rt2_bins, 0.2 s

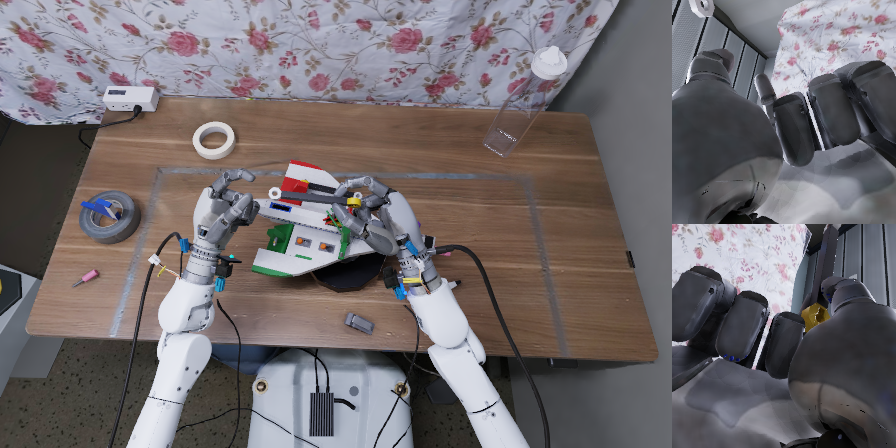R 451 3 401, 5 96 28, -99 9 -14, 7, tips -33 -159 228, -32 -172 229, -13 -144 135, 8 -147 132, 28 -154 129. L 488 151 368, 6 -83 55, 100 0 -10, 26, tips -59 147 224, -59 182 225, -25 147 126, -5 154 128, 13 161 121. Camera 149 4 947, 43 0 -90, 2 -100 1

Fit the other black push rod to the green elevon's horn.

0 122 127 134 157 142 127 255 128 128 128 128 128 128 128 128 128 128 128 128 128 128 128 108 100 133 101 118 118 177 128 128 128 128 128 128 128 128 128 128 128 128 128 128 128
